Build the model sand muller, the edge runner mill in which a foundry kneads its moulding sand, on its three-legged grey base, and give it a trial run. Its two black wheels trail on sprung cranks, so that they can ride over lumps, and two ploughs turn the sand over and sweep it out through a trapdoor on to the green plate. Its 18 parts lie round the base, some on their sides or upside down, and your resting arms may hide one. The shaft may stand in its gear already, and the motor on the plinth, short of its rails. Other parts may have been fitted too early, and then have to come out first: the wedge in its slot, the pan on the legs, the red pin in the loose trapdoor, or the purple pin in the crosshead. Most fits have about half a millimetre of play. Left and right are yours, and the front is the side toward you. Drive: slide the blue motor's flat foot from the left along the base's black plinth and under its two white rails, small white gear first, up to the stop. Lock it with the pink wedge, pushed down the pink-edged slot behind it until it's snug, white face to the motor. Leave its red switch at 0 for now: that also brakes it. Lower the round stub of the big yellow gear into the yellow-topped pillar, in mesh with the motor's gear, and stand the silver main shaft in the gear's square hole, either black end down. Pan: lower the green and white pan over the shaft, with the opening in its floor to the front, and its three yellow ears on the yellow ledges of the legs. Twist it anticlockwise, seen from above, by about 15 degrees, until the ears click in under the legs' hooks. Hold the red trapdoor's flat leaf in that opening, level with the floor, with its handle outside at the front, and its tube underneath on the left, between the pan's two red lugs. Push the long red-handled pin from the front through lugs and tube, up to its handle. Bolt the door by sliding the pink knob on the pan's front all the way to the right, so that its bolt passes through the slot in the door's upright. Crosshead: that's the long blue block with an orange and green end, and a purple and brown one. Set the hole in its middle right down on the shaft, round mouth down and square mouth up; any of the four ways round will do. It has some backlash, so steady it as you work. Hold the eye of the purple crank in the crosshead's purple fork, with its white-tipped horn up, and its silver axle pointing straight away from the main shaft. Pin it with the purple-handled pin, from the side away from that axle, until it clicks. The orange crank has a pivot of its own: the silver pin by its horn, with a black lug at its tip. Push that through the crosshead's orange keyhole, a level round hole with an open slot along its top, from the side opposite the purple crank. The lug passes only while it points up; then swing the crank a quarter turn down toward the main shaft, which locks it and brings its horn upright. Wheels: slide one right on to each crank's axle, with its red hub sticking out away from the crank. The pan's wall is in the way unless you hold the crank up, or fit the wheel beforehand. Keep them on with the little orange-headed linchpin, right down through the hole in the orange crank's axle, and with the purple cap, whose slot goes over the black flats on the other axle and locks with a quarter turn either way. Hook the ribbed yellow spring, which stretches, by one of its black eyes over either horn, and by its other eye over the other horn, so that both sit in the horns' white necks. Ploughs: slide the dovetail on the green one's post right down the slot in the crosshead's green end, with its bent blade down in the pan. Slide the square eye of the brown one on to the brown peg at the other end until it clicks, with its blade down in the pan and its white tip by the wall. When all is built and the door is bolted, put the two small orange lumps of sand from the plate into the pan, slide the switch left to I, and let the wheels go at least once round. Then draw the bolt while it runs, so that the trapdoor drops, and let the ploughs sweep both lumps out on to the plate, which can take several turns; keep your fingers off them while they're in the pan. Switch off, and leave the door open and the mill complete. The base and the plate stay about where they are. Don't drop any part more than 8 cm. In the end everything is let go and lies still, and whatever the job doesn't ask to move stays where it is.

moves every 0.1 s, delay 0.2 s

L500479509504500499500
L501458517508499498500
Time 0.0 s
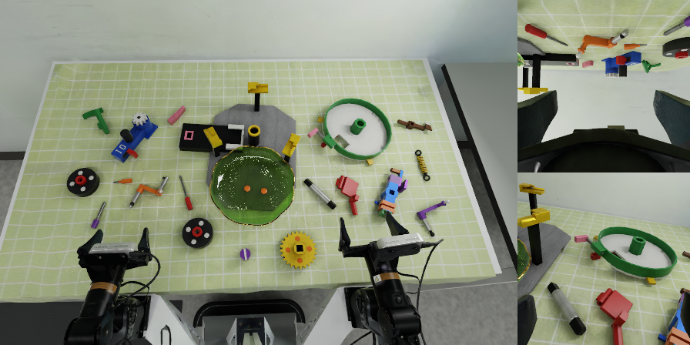C566 R570676300492524597598486512102 L426684292497541591400501496102

L500444532510499497500
L499441543511498496500
L498452546510497495460
L497463545508497495460
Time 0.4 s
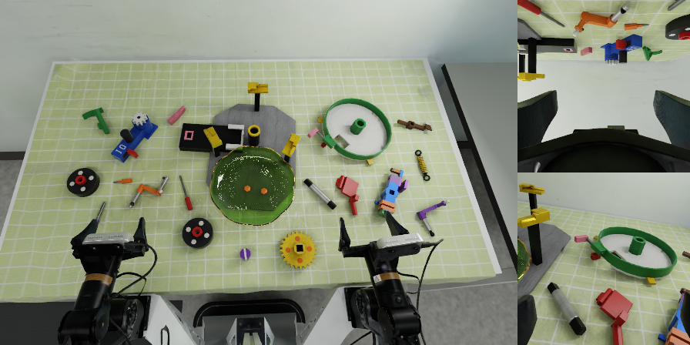C566 R570676300492524597598486512102 L426674298496537593400501496102

L497470543507497495466
L498480529505498496485
L497484530505497496495
L495487535504497496500
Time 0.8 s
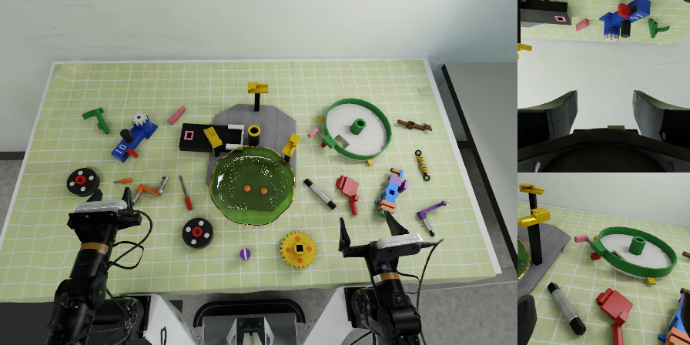C566 R570676300492524597598486512102 L425663312495531595400504493056

L493487542505496496500
L495487531505497497500
L495492532505497498500
L494497537504496499500
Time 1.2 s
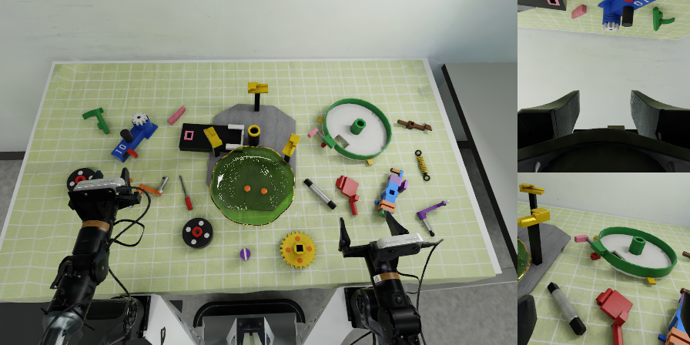C566 R570676300492524597598486512102 L423661322493529596401507491053

L492498543505495499500
L493496531505496499500
L494501530504497499500
L494506534504496499500
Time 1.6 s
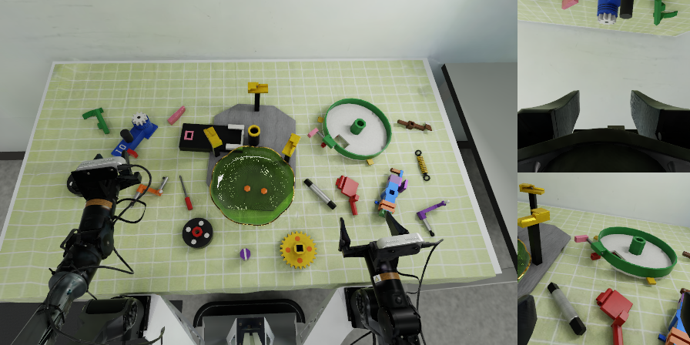C566 R570676300492524597598486512102 L421662333489527596401507487053

L492510540504495499500
L494504529504496500500
L494507527504497500500
L493514530504497501500
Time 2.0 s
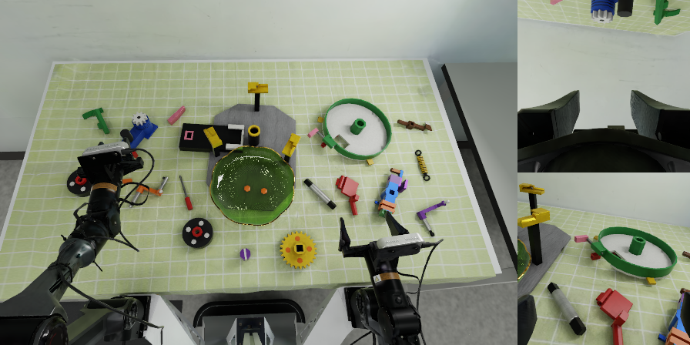C566 R570676300492524597598486512102 L418666344486526596402508483053

L491520535504496501500
L494512525504497500500
L493515521504496500500
L492521522504495500500
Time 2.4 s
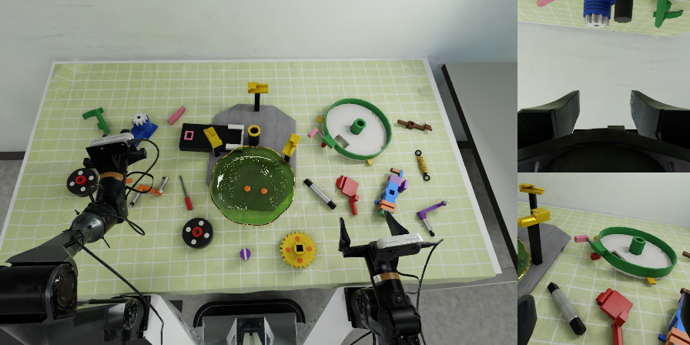C566 R570676300492524597598486512102 L416672353483524595402505481053

L490528525503495501500
L493518518503496501500
L494520514503497501500
L494526513502497502500
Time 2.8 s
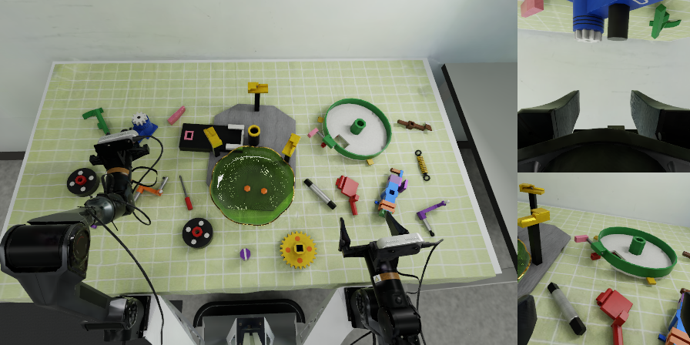C566 R570676300492524597598486512102 L413681359478523595403504477053

L494531514502497502500
L495523511502497501500
L496518505501497500500
L497516501500498500500
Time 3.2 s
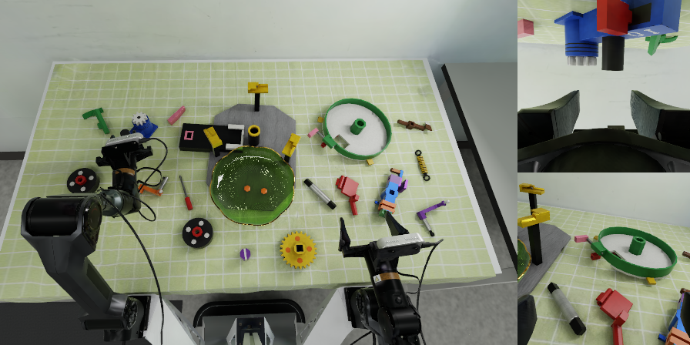C566 R570676300492524597598486512102 L411691363476523594403501475053

L498516499499498500500
L499514499
L499512499499499499500
L500509499
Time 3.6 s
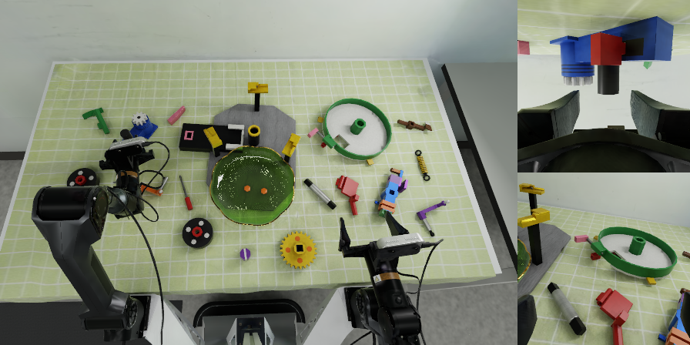C566 R570676300492524597598486512102 L410698363474525593404500473053

L500508499500499499500
L499508499500499499500
L500508499500499499500
L499508499499498499500
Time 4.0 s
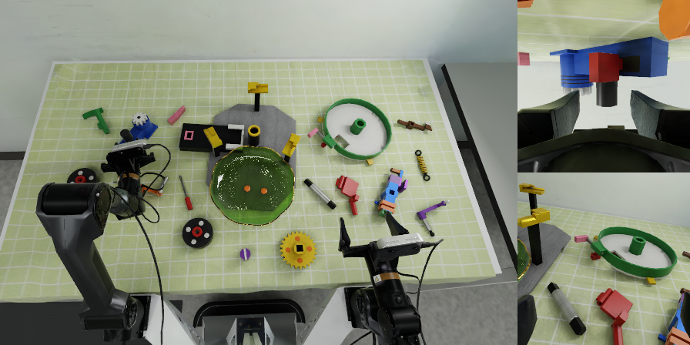C566 R570676300492524597598486512102 L410701363474526593404499473053

L500506499
L500503500
hold
hold
